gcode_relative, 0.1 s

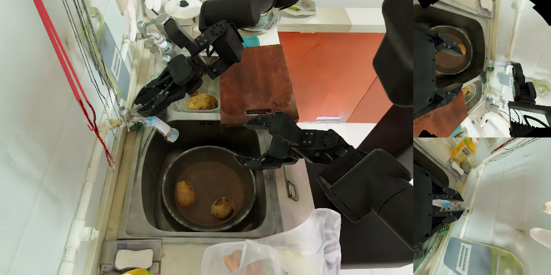R 621 73 437, 80 33 -50, 38 -93 0, 28. L 375 116 345, 71 -44 -55, -31 -90 31, 85. Camera 461 522 957, 0 -56 -83, -100 -1 0

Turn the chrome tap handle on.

T1 G91 G1 X0.6 Y-3.9 Z-0.3 A0.0 B0.0 C0.0 S27.5
T2 G91 G1 X0.0 Y0.0 Z0.0 A0.0 B0.0 C0.0 S86.3
